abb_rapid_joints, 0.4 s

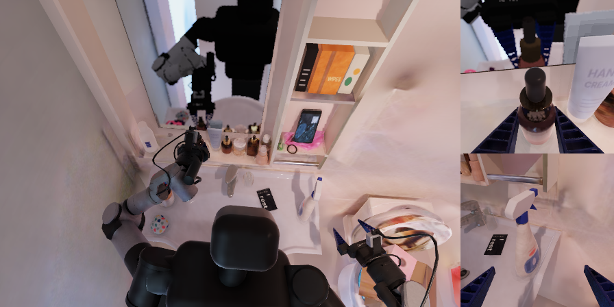R joints 75 -52 -51 -124 12 -42 -9, 241 -414 235, 88 38 -29, 39 -92 -1, 103. L joints -49 50 -20 -130 25 89 40, 525 168 291, 90 -8 -43, -9 -100 0, 40. Camera -112 0 1238, 53 3 -85, 8 -100 1
T_ROB_R: MoveAbsJ [75.4,-51.8,-50.7,-124.3,12.1,-42.2,-9.2], vmax, fine, tool0;
T_ROB_R: g_MoveTo 103.4;
T_ROB_L: MoveAbsJ [-49.4,50.2,-19.6,-130.0,24.7,89.3,39.6], vmax, fine, tool0;
T_ROB_L: g_MoveTo 40.5;

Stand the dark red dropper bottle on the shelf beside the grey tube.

T_ROB_L: MoveAbsJ [-49.5,50.3,-19.7,-129.9,24.6,89.4,39.3], vmax, fine, tool0;
T_ROB_L: g_MoveTo 55.9;
